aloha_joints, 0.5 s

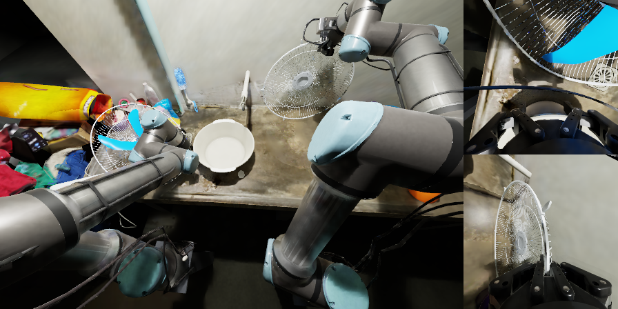R joints 74 -60 62 -129 -77 77, 862 -324 392, 64 4 -77, 77 0 64, 9. L joints 76 -86 130 -143 -102 52, 459 242 86, 10 -23 -97, 92 40 0, 87. Camera 71 -1 772, 51 8 -86, 7 -100 -5
[1.325, -1.494, 2.260, -2.492, -1.775, 0.902, 0.99, 1.285, -1.052, 1.075, -2.259, -1.348, 1.349, 0.11]

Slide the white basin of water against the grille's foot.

[1.303, -1.403, 2.141, -2.434, -1.798, 1.046, 1.00, 1.285, -1.052, 1.075, -2.259, -1.348, 1.349, 0.00]
